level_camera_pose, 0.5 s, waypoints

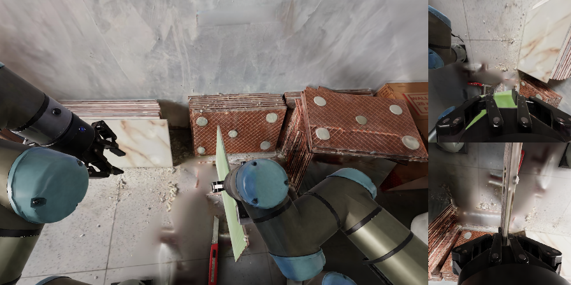R 75 584 189, -5 95 30, -99 0 -16, 9. L -223 468 206, 31 95 3, -8 0 100, 46. Camera 869, 4 87 50, 100 -4 0
R519646297495595530401500484009 L444617301531595503492500600046

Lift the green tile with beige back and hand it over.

R510646300473595515451500413000 L448618302531595503492500600046
